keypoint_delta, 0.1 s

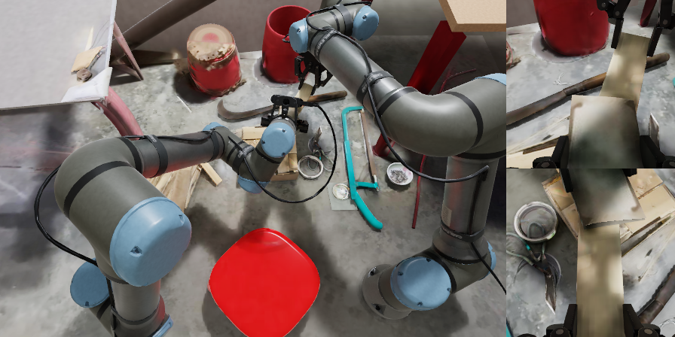R 176 808 721, -19 93 -32, -86 -1 51, 43. L 103 814 598, 18 67 72, 98 -3 -22, 65. Camera 999, -1 89 46, 100 1 0

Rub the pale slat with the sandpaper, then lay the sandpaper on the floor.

R500500500466500520534500480 L508500515462500509540497492
